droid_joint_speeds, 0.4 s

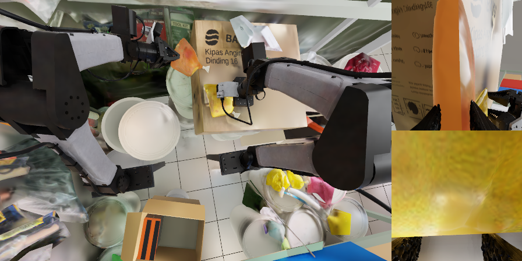R joints -1 89 42 -36 2 -83, 254 -243 7, 11 -5 -99, 98 -15 12, 52. L joints -14 123 75 -9 54 -26, 419 -17 64, 11 -87 -49, -15 -50 85, 22. Camera 57 1 564, 15 -10 -98, -15 -99 7

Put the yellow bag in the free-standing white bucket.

[0.28, 0.01, 0.04, -0.01, 0.03, 0.27, 0.45, 0.42, -0.12, 0.03, -1.10, -0.91, 1.17, 1.00]
